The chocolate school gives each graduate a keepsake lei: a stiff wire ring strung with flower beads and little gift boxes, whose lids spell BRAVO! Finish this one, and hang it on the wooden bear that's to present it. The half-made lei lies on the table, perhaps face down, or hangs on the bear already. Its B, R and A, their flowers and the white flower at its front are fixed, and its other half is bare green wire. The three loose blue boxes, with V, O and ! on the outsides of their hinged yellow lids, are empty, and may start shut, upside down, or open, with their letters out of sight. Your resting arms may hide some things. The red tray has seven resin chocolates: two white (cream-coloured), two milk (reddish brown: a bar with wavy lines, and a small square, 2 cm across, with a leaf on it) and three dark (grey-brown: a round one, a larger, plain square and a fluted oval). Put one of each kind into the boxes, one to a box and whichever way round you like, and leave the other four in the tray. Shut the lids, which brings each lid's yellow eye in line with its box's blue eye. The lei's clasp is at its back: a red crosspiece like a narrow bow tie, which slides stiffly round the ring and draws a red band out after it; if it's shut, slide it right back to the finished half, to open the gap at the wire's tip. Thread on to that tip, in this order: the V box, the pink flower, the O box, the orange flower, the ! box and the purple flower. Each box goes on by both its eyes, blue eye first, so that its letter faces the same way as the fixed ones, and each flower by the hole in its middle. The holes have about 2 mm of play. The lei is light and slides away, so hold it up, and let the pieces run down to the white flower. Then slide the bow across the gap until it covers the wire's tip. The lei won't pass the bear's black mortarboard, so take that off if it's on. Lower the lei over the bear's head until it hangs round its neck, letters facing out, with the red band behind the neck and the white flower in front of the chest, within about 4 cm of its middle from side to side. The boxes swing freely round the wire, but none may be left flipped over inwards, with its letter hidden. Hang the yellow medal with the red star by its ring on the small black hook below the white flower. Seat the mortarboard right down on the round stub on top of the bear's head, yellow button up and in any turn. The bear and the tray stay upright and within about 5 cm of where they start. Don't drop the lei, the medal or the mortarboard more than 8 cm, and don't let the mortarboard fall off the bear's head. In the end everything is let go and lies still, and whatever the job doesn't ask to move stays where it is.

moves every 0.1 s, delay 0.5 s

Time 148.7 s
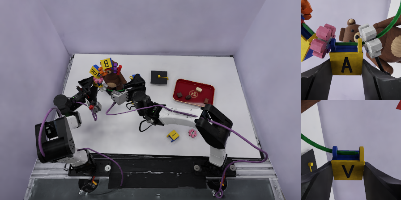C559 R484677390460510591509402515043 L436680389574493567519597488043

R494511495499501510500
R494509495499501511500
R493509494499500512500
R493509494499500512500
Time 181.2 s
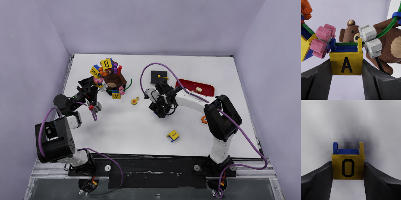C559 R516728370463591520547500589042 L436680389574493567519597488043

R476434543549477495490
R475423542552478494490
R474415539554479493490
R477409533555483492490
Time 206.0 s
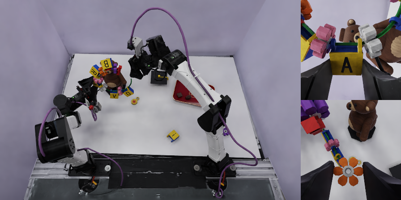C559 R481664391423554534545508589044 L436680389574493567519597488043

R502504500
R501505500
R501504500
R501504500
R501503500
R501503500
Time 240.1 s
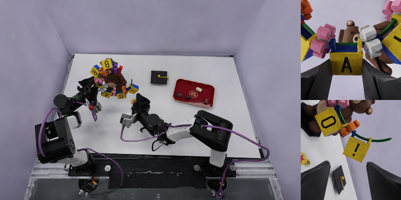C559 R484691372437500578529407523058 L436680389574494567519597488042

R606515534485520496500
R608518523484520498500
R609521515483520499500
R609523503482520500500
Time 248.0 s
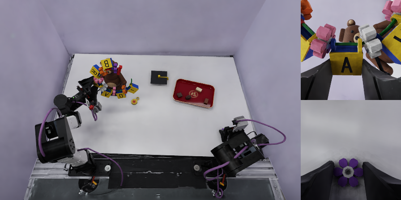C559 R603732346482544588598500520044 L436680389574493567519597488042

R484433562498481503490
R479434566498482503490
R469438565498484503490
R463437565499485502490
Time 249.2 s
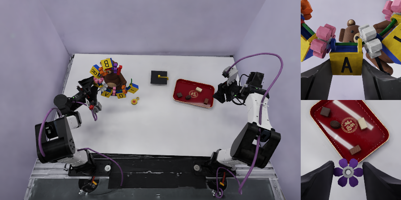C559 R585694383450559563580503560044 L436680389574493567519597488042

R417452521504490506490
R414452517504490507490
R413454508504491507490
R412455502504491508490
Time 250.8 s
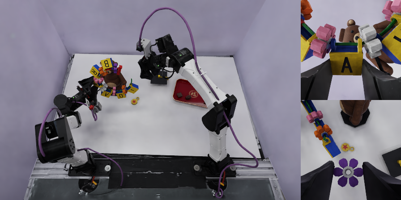C559 R489669391427561531544507590044 L436680389574493567519597488042

R482467502507498512490
R483467502507498512490
R483467502507497512490
R483468501506497512490
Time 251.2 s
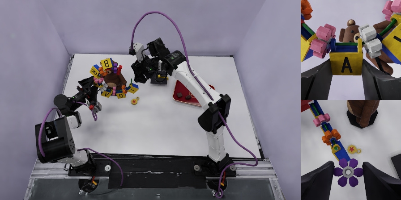C559 R486672390428563530545509589044 L436680389574493567519597488042

R485469501506497511490
R488472500505497509490
R491478500504498507490
R496486500503499504490
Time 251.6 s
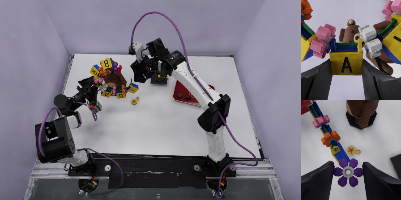C559 R485671390428562531546508588044 L436680389574493567519597488042

R499495500
hold
R502500499
R502501499
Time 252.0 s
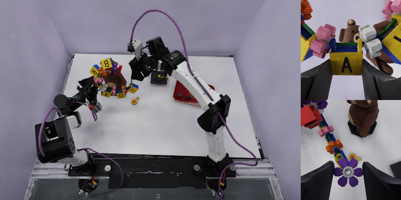C559 R482666391424556532544508589044 L436680389574493567519597488042

R502501499
R502501499
R502501499
R502501499
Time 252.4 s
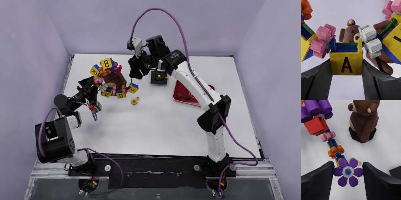C559 R481664391422553533543508590044 L436680389574493567519597488042

R502501499
R502501499
R502501499
R500502499500500500490
R498503498499500501490
R493506498499500502490
R490506499500500503490
R488505499500501504490
R488502500501501504490
R489500502501501504490
R490498503502501504490
R492499503501502503490
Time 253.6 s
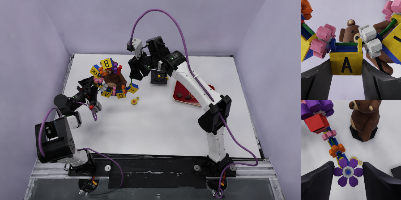C559 R480665390422554532543509590044 L436680389574493567519597488042

R494501503
R496500503
R497500504
R498501504
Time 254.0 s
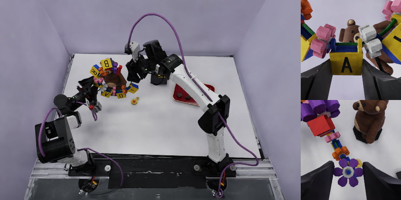C559 R477668389421552531542510590044 L436680389574493567519597488042

R499501504
R499501504
R499501503
R499501502
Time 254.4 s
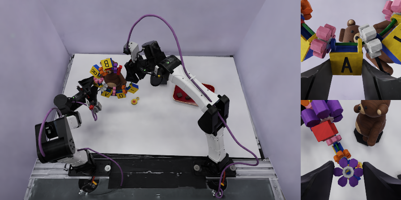C559 R476668389420551531542511590044 L436680389574493567519597488042

R499502502
R500502501
hold
hold
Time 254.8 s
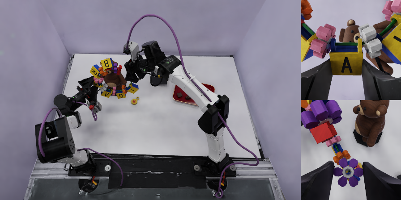C559 R475667389420551532543511590044 L436680389574493567519597488042

R500502500
R500502500
hold
hold
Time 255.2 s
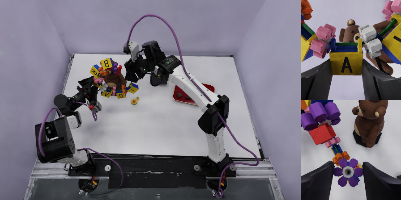C559 R475667389420550533543511589044 L436680389574493567519597488042

hold
R500503500
R500505500500500499490
R499508500499500498490
R499507500
R499508500500500500490
R499511499500500502490
R499509499
R499500499501500505490
R500489500502500507490
R500487500503500507490
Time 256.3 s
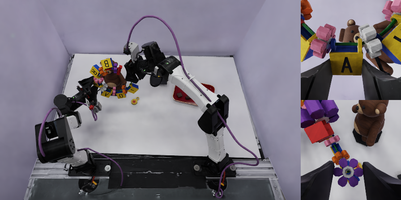C559 R475669389421551533544511589044 L436680389574493567519597488042

R500486500502500506490
R499485500502499505490
R500485500502499504490
R499485500502499504490
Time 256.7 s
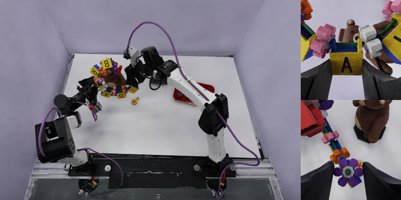C559 R475676389421553531544513589044 L436680389574494567520597488042

R499485499502499504490
R499486499502499504490
R499487499502499503490
R499491499501499502490
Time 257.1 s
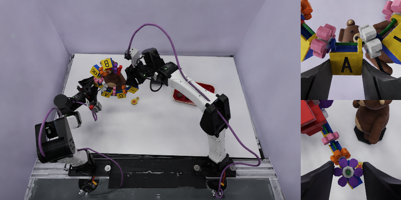C559 R475676389420551532545514588044 L436680389574494567520597488042

R499497498
hold
hold
hold
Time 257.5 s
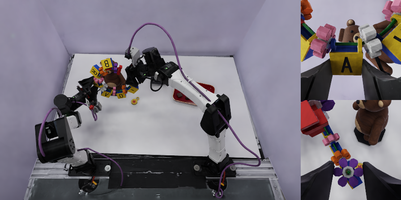C559 R475674389419549533544514589044 L436680389574494567520597488042

hold
hold
hold
hold
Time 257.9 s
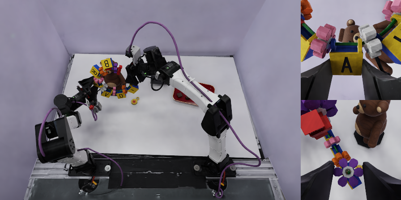C559 R475672389418547533544513589044 L436680389574494567520597488042

R500503500499500501490
R500504500499500503490
R500506500499500506490
R499509500499501508490
R499508499499501508490
R498504500500501509490
R499499501501501507516
R499498501501501505516
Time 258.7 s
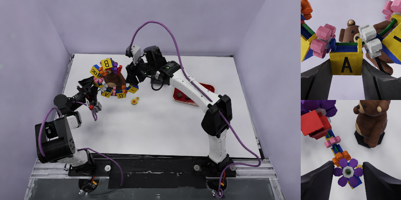C559 R475672389418547533544515589044 L436680389574493567519597488042

R499497501502501503514
hold
R502502502
R503502502
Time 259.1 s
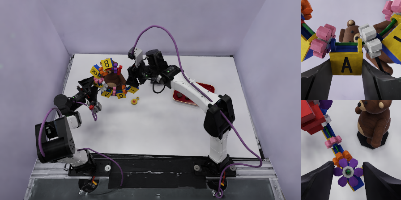C559 R475675388416543532543519588044 L436680389574493567519597488042

R502502502
R501502502
R501502502
R501503502
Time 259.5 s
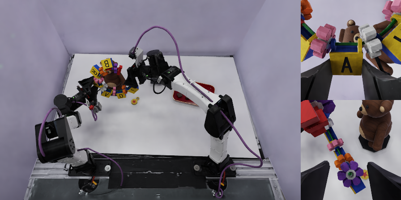C559 R474674388414539532542520588059 L436680389574493567519597488042

R502502501
R503501500
R505499498
R510496496
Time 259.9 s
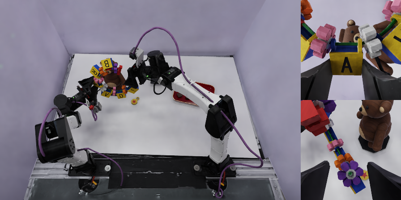C559 R475674388414539533543520588059 L436680389574493567519597488042

R514493494
R522489491
R529487490
R530487485503500497500
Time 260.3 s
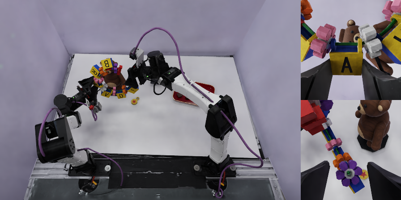C559 R475675389414539534544520588059 L436680389574493567519597488042

R528487481506500494500
R514490478514504486500
R502493479522509479500
R489498479527512474505
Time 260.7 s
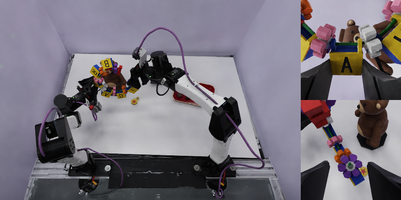C559 R479672387415538535545519587059 L436680389574493567519597488042

R485502483530515470505
R490502492532519469506
R495495499535522469500
R493488502538524469500
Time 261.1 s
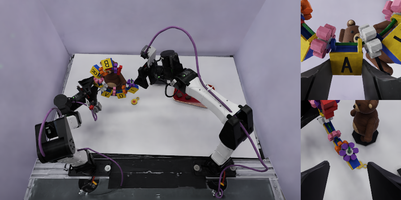C559 R487664383417537543549510587059 L436680389574493567519597488042

R490488502540525468500
R488488500542526467500
R488486499543526467500
R490482505539524472500
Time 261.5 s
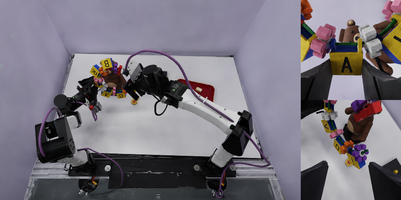C559 R479662371430540559553474581064 L436680389574493567519597488042

R491478511534522477500
R493478523525517485500
R493481530517513490500
R494486530510509494500
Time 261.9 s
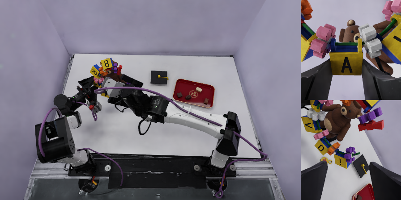C559 R473660367451531582551434555065 L436680389574493567519597488042

R494492529506506496500
R495499519503504496500
R493504511502502496500
R492506505501501496500
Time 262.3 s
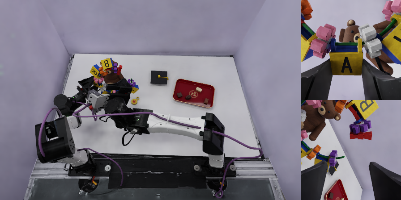C559 R469657368469512594540411524065 L436680389574493567519597488042

R492507504500500497500
R492507503500500497500
R492508503500500497500
R493508503500500497500
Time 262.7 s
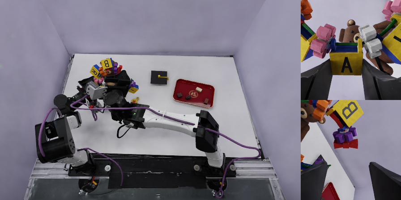C559 R469653375475506597540410516065 L436680389574493567519597488042

R496506502
R498501501
R500497500
R501496500
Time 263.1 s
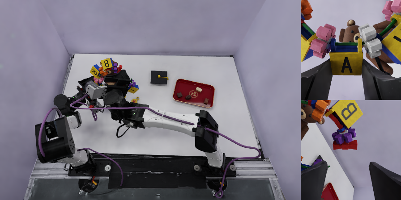C559 R468653376475505597539409515065 L436680389574493567519597488042

hold
hold
hold
R501501503
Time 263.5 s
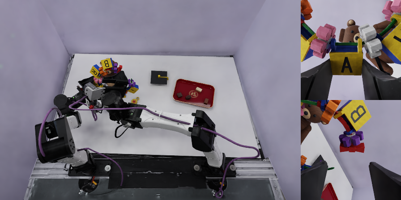C559 R467655376475506597537408515065 L436680389574493567519597488042

R501501507499501500500
R500502514
R500502520498502500500
R499505518
R497508517
R495509513
R494508512
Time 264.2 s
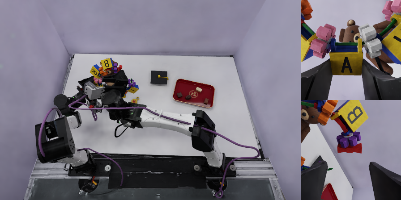C559 R467653377476506597538409515065 L436680389574493567519597488042

R495507511
R495507511
R495506510
R494506510
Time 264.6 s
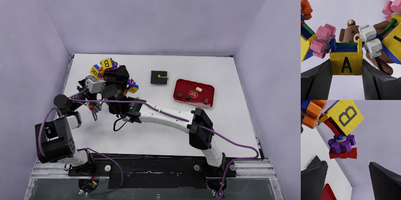C559 R468653382479506598538409514065 L436680389574493567519597488042

R494506509
R495506508
R495506506
R496506504
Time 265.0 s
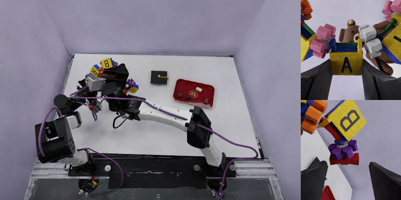C559 R467654385479506597538409514065 L436680389574493567519597488042

R496505503499499500494
R497505502499499500494
R497505502499499500489
R497505502499499500489
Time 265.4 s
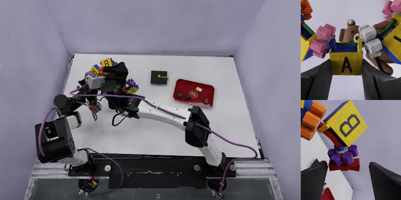C559 R467654388478506597538409514065 L436680389574493567519597488042

R497505502499499500489
R498503502499500500489
R500501501499500501489
R500499500499500501489
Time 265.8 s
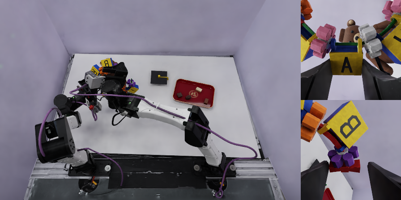C559 R466654388478506597538409515059 L436680389574493567519597488042

R500500499500500501489
R500500499500500501494
R500500499500500501494
R500499499500500501494
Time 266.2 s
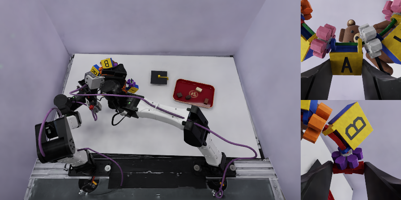C559 R466655389478507597537408516046 L436680389574493567520597488042

R500499499500500501504
hold
hold
R503501499500501505490
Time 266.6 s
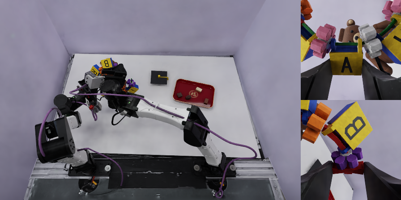C559 R466656389478508597537409516046 L436680389574494567520597488042

R505502499499501509490
R511504499499503518490
R517507499498503527490
R520509499498504532490
R520510499498504533490
R519512498498504533490
R518513498498505535490
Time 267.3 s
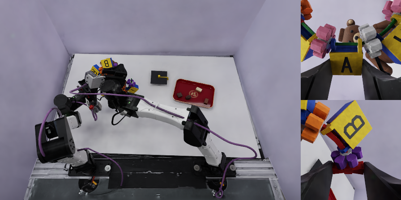C559 R466656389479507597541410516046 L436680389574494567520597488042

R517515497498505535490
R516515497498505534490
R514517497498505535490
R514519497498505536490
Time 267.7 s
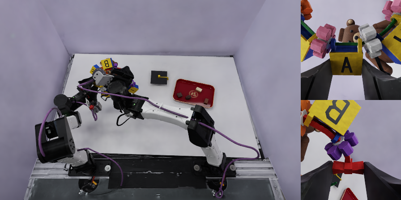C559 R472659389481503598568428515046 L436680389574494567519597488042

R512519496498505536490
R510519496498505535490
R508517496498505531490
R507515496498505527490
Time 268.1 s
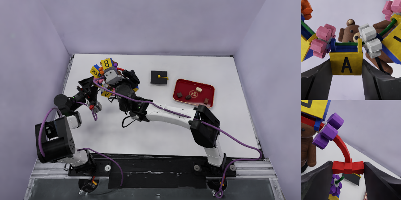C559 R476663388485500599585450513046 L436680389574494567519597488042

R507511497499504521490
R506508497499503516490
R506505498500502510490
R505504498500502507490
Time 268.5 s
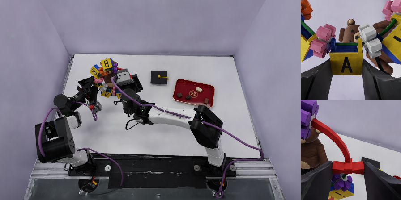C559 R478669388490498599598480509046 L436680389574494567519597488042

R505502498500502505490
R505501498500502503490
R505500498500501502490
R505499499501501501490
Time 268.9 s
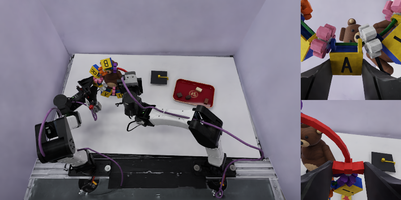C559 R479672387493498600600498507046 L436680389573493567520597488042

R505499499500501501518
R504499498500501501518
R504499498500501500516
R505499498
R505499499501501497500
